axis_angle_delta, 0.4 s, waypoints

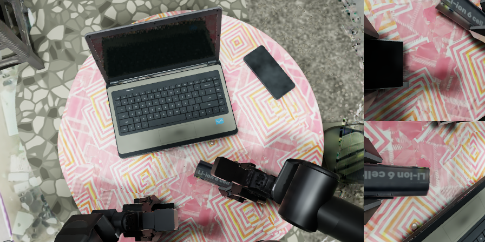R 210 -115 32, 21 35 -91, 84 -54 -1, 54. L 149 92 22, -6 -40 -91, -99 13 1, 72. Camera 182 17 1031, 20 -4 -98, -19 -98 0

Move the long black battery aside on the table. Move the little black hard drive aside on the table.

right position: -0.2 -5.1 1.0; rotation: -0.01 -0.08 1.00 24.6; gripper: 4.0
left position: 5.5 4.7 2.0; rotation: -0.02 0.00 1.00 24.4; gripper: 5.9
